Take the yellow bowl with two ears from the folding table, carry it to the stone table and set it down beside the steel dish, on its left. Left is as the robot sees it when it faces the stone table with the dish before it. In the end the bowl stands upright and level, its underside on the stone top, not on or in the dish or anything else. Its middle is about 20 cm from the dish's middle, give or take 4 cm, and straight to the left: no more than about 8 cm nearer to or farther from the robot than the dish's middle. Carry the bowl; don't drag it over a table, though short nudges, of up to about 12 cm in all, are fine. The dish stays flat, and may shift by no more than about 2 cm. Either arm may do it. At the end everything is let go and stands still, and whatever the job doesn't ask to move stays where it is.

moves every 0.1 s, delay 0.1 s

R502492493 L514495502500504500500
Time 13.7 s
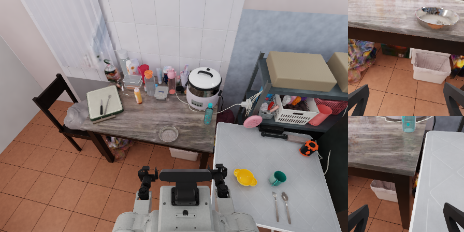C551 R563811389497535594600504502090e559803229 L446815386503536593600497498089e448802227

R504487486 L533493504499509499500
R505481482500500499500 L541489505499512499500
R506484478500499499500 L543488506499514499500
R506486475e513486475 L540489506500514500500
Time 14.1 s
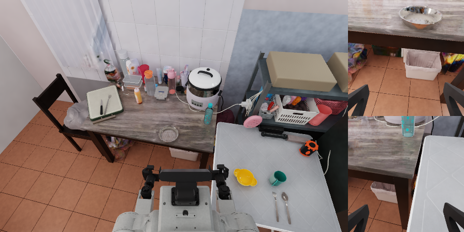C551 R564804385497534594600504502090e559802226 L457813387513538592599496487089e446803229

R507488476500500499500 L536491506500513501500
R507490473500500498500 L536493505499514500500
R509490469500500498500 L540493504499516500500
R507493473 L532494504500513500500
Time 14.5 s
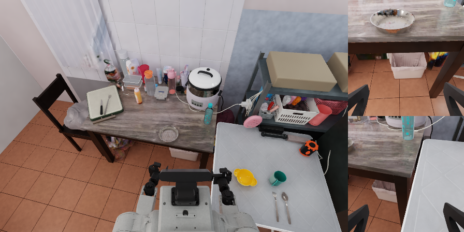C551 R566797374496532595600502503090e563795215 L472809389531539587594497467089e439805235

R507497471500499499500 L533495503499513500500
R507496468 L538496502498516500500
R508501472 L531497502499513500500
R505503474 L528495503500513501500
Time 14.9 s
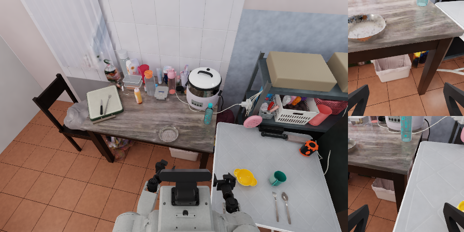C551 R569795365496531595600501504090e564788205 L484807389544540580588497453089e434807242

R505501476500499499500 L533497502499515501500
R505502481e492482481 L529500500499513500500
R502505489e490491490 L527496503500513500500
R502504498 L531498503499515501500
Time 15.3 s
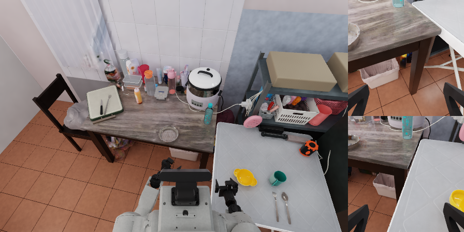C551 R570794357494531595600500506090e563781197 L494805391557541571578499438089e427808253

R502503500 L526501500499512501500
R502503499 L525496503500512501500
R502502499 L531497501499516501500
R501502499 L542500498498520501500
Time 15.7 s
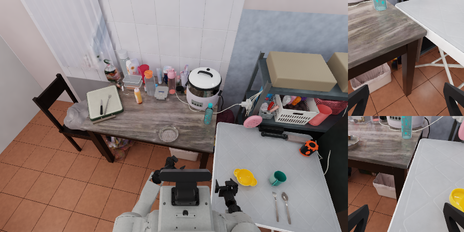C551 R570794357495531595600501505090e561781197 L506806390570543557564498423089e424809264

L538496504500519501500
L536497504500519501500e489497550
Re494501501 L536498503500519501500
Re494501501 L537498502500519501500
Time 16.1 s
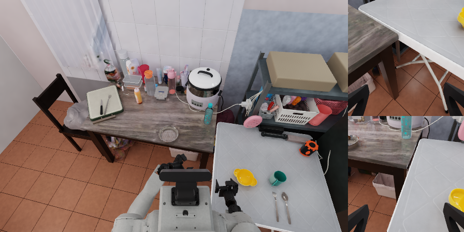C551 R570794357495531595600500505090e561781197 L519805390580545540545499411089e420808279

L537498502500518501500
L538498502500519502500
L539498501500519501500
L540497502501519501500
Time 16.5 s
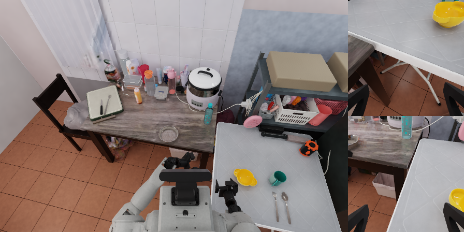C551 R570794357495531595600500506090e560781197 L535806389587547515518498402089e422805298

L541498502501519501500
L526497501500512501500
L526497502500511500500
L532499498500515500500
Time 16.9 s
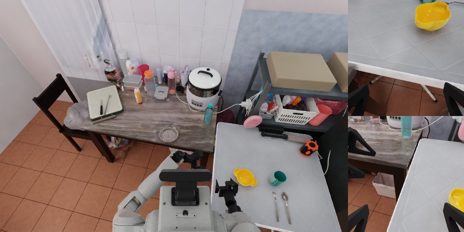C551 R570794357495531595600500505090e560781197 L546805390588547500500500400089e427803312

L526505497500512501500
L530496500501511500500
L534496497500515500500
L528502499499512501500
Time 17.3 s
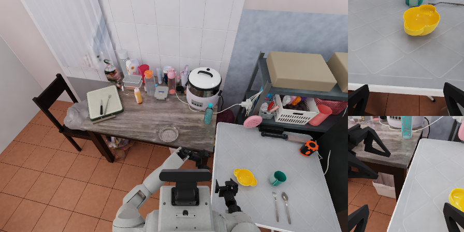C551 R570794357495531595600500505090e560781197 L557807389586549483481499402089e435799322

L532498499501512500500
L535498496501514500500
L531504497500512502500
L534499497500512501500
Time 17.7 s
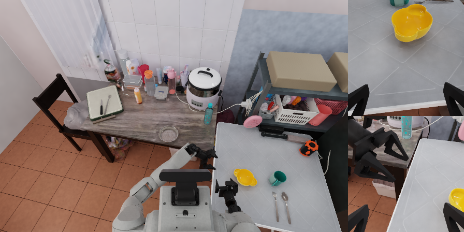C551 R570794357495531595600500505090e560781197 L569809389581550471466500406089e445795332

L537499494500514500500
L537501497500513500500
L524499496500508500500
L520499496500506501500
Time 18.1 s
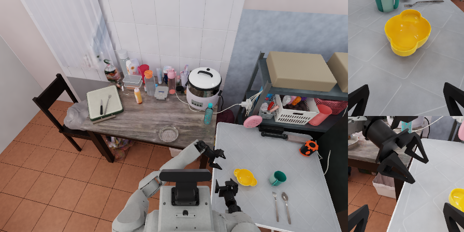C551 R570794357495531595600500505090e560781197 L581808387576550459452501412089e457790339

L518502496500506501500
L517505498500506501500
L517501495500505500500
L515500493500505500500
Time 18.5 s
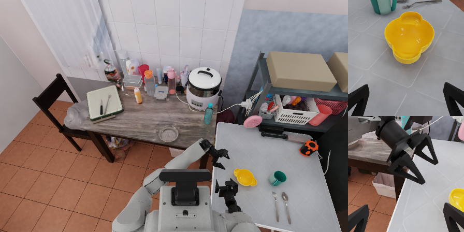C551 R570794357495531595600500505090e560781197 L585810388574551456449500414089e463787341

L512501495499504501500e509490509
L509502497499504501500e507489510
L508500499500503500500
L508500500500502500500
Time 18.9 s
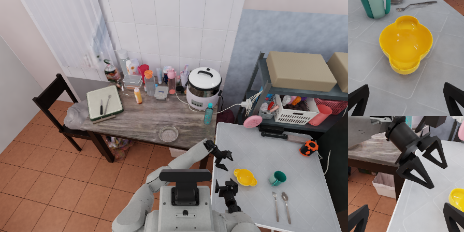C551 R570794357495531595600500505090e560781197 L590810386571551452444500417089e467784344

L509501497500503501500
L508500496
L504498497
L501500497e498496505
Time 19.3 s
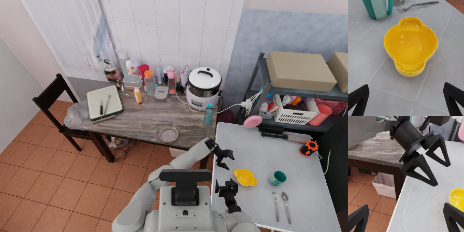C551 R570794357495531595600500505090e560781197 L592810387571551451443501418089e469782345

L500502497e497497504
L500501498
hold
hold
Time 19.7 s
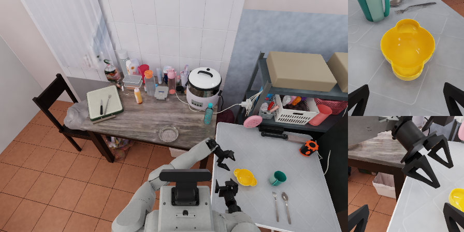C551 R570794357495531595600500505090e560781197 L593809385570551450441500419089e469782346

L500502499
hold
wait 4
L507507493
L514514487
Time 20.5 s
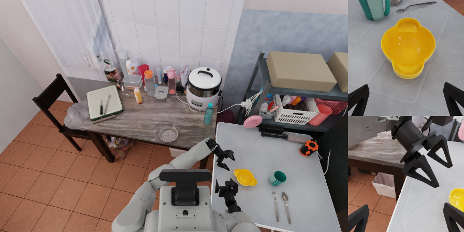C551 R570794357495531595600500505090e560781197 L593810385569552450441500419089e470782345

L520519483500501499500
L524519479
L523516480499501499494
L519513484499500500494e511499497
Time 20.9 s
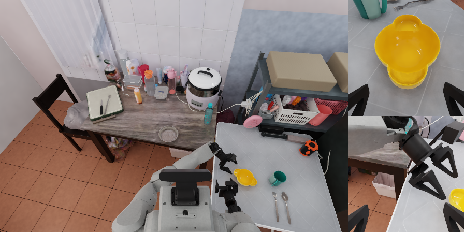C551 R570794357495531595600500505090e560781197 L598816381569551449440501420088e473782344

L515510489500500500490e507497501
L511508491500500500494
L507501500500499499489
L504498501500499499489
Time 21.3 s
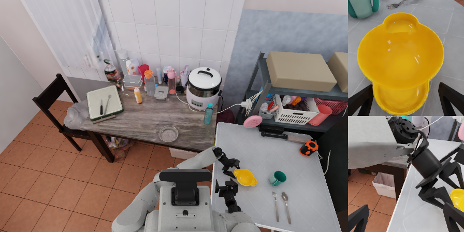C551 R570794357495531595600500505090e560781197 L603822375568551448440499420076e477783342

L503498500500500500490
L502498500
L503498500
L502498499
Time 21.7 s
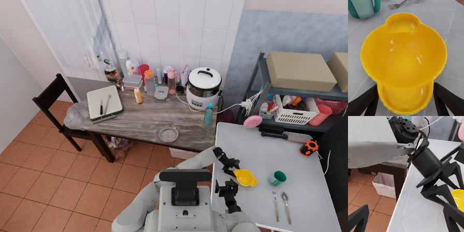C551 R570794357495531595600500505090e560781197 L603822376568551448440500420065e477782342

L502499499
L501500500500500499494
L501500500500500500494
L501500500500499500489
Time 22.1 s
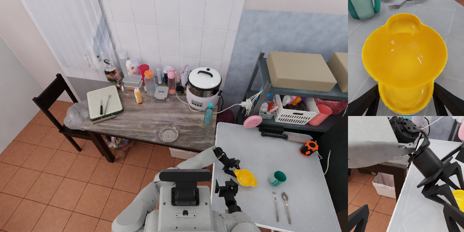C551 R570794357495531595600500505090e560781197 L604821375568551448440500420062e477782342

L500500500500499500494
L500500501500500500494
L499493501500500500494
L498486500500500500505
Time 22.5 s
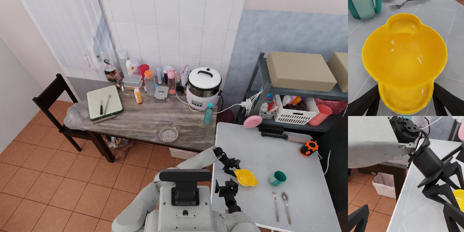C551 R570794357495531595600500505090e560781197 L604821376569551449440500420061e477782343

L496476502
L493469504
L487468507e481491516
L483470508e478490517
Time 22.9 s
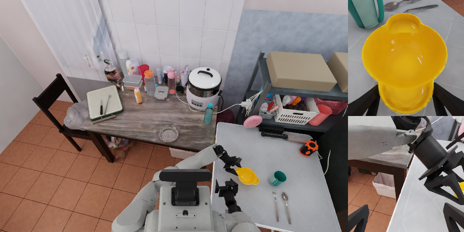C551 R570794357495531595600500505090e560781197 L603810376570550449440500420061e474781345

L487483508
L494495505
L498500500
L500500498
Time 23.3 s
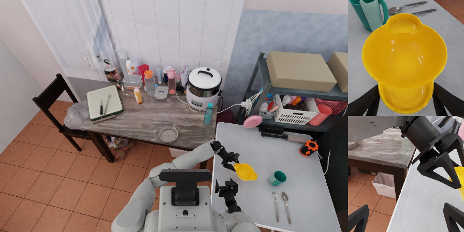C551 R570794357495531595600500505090e560781197 L599806380570552450441501419061e470779349

L500500497
L500500497
L500500498
hold
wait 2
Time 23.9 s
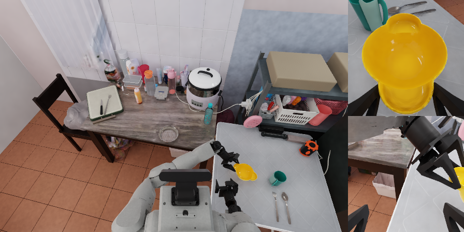C551 R570794357495531595600500505090e560781197 L599806379569552450441501419061e469779349

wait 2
L492496512500497500500
L484492525500494500500
L480490533500492500500
L482495528501493500500
L483497527501492501500
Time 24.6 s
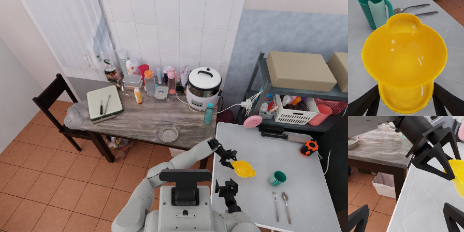C551 R570794357495531595600500505090e560781197 L595803385572551452445500417061e467779349

L483495531501491500500
L481493534501490500500
L486494527501492499500
L483498528501491500500
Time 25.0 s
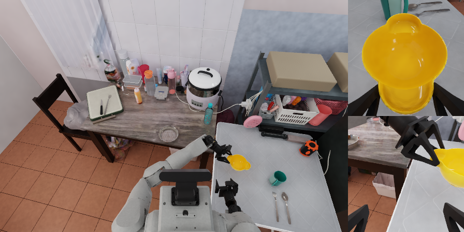C551 R570794357495531595600500505090e560781197 L588801396577551461455499411061e461779351

L482499532501489500500e483497505
L479498537501488500500e482497504
L482499528501492501500
L481498528502491500500
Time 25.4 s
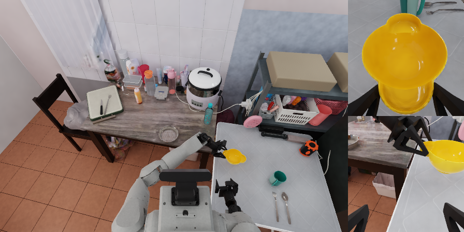C551 R570794357495531595600500505090e560781197 L582801406581551470466499406061e456778351

L479499531502489500500
L476500533501487500500
L482500524501491500500
L479504522500491501500
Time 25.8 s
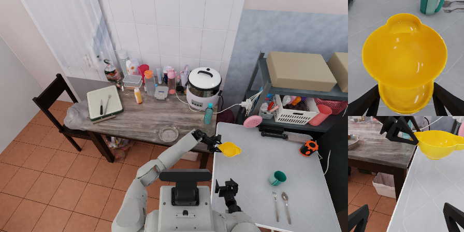C551 R570794357495531595600500505090e560781197 L575799417584551482479500402061e451779351

L476502526501488501500
L475501528501487500500
L472500528501487499500
L468502529500485500500
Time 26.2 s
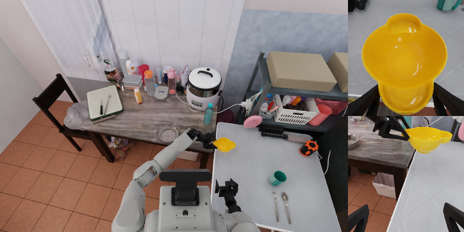C551 R570794357495531595600500505090e560781197 L567800425586551494493501400061e445780350

L469503525500486501500
L469503522501487501500
L468501523501486500500
L470500521501487500500
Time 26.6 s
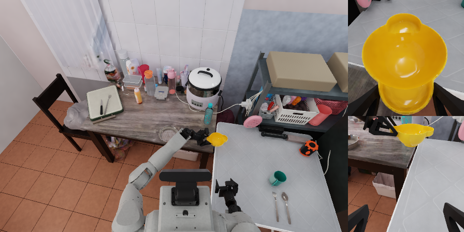C551 R570794357495531595600500505090e560781197 L556800435585551510511500401061e439783346

L468502519500487500500
L465503519500486501500
L468502517501488500500
L466503516501488501500
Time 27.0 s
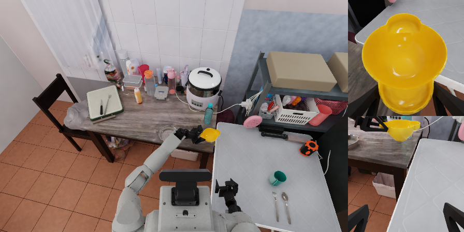C551 R570794357495531595600500505090e560781197 L545800441583551522526500403061e435786343

L465501516501486501500e490512483
L468501513500487500500e492512484
L467503511501487500500
L464504510501487501500
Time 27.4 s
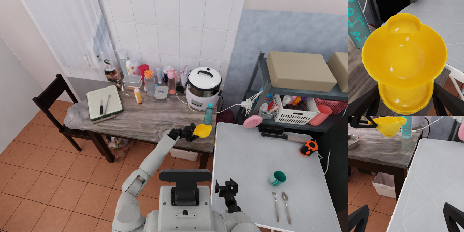C551 R570794357495531595600500505090e560781197 L532799447577551538544500410061e431790337

L467504508500488501500
L464502510500487501500
L462501509501486501500
L465499508501488500500
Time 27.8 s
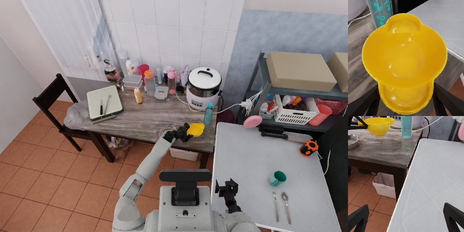C551 R570794357495531595600500505090e560781197 L519800450569551551559500419061e427793330

L464503505500488500500
L462503505500486501500
L463501505501487501500
L463502504501488501500
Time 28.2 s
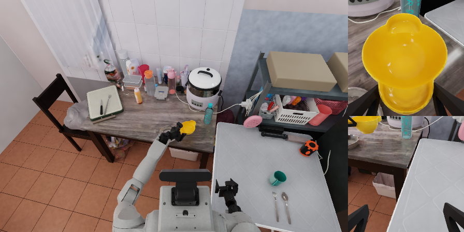C551 R570794357495531595600500505090e560781197 L505800452560551561572500430061e425796324

L461501504500487501500
L460501505500487501500
L461501504501488501500e490503487
L461501504501488500500e489503488
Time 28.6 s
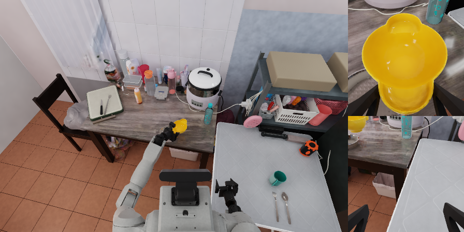C551 R570794357495531595600500505090e560781197 L491800454549551570582500443061e424799319

L457500505501487501500
L469500505501491502500
L473500503500492501500
L469500503500491501500
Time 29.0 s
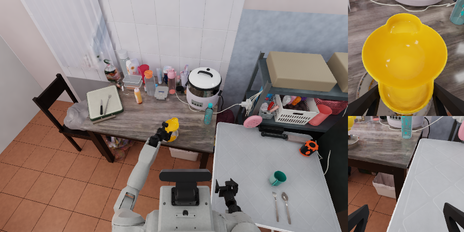C551 R570794357495531595600500505090e560781197 L478801455540552576588500453061e421800315

L459499505501489501500e491501492
L471501503501492501500e489498495
L470500503501493501500
L463498505501491501500
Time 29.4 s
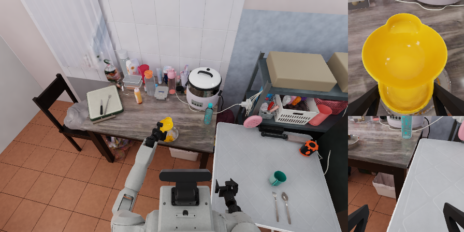C551 R570794357495531595600500505090e560781197 L468801456532552579593500462061e419800313

L457498506501489501500
L470499504500492501500
L474500503500495501500e485495498
L467500504500494501500e480493498
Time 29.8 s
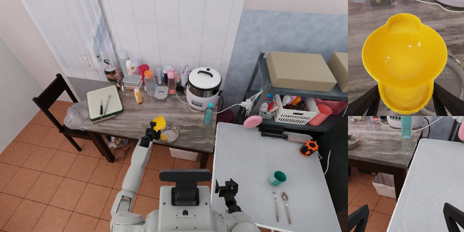C551 R570794357495531595600500505090e560781197 L455800458524551582596498473061e417800311

L456499505501493502500
L460496506502493503500
L466503505501497502500
L468509504
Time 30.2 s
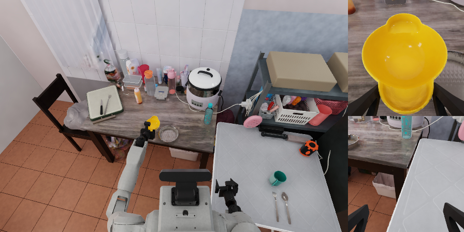C551 R570794357495531595600500505090e560781197 L443800459519551584598499479061e412799310

L463512504
L470508503e476490498
L474513503e480491497
L479518503
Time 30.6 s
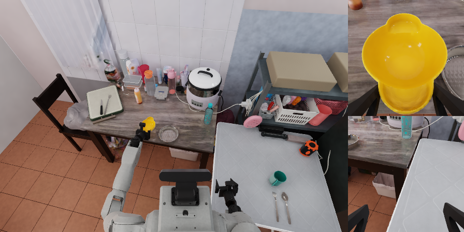C551 R570794357495531595600500505090e560781197 L434805460519552583598499478061e406796309

L482521503
L489515501
L492513500
L494511501
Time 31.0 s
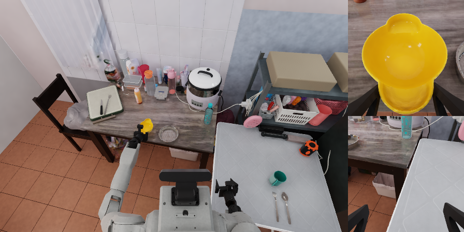C551 R570794357495531595600500505090e560781197 L429812461519552584598499479061e403795308

L494511501
L494510501
L496507501
L496505501
